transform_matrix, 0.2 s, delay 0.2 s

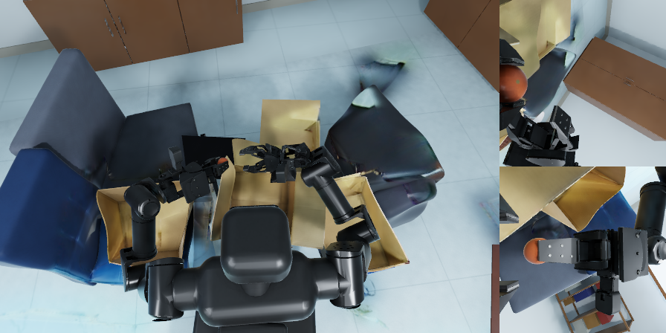R 441 11 471, 12 97 -21, 48 13 87, 56. L 444 91 459, 51 -84 -17, -72 -53 45, 36. Camera -115 10 1401, 49 -2 -87, -7 -100 -2
right matrix: -0.870 0.479 0.121 0.441 0.206 0.128 0.970 0.011 0.449 0.869 -0.210 0.471; gripper: 0.056
left matrix: 0.462 -0.722 0.515 0.444 0.110 -0.530 -0.841 0.091 0.880 0.445 -0.166 0.459; gripper: 0.036

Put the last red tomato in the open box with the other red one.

right matrix: -0.878 0.465 0.111 0.442 0.189 0.124 0.974 0.012 0.439 0.877 -0.197 0.476
left matrix: 0.456 -0.735 0.501 0.445 0.111 -0.512 -0.852 0.075 0.883 0.444 -0.152 0.466; gripper: 0.032
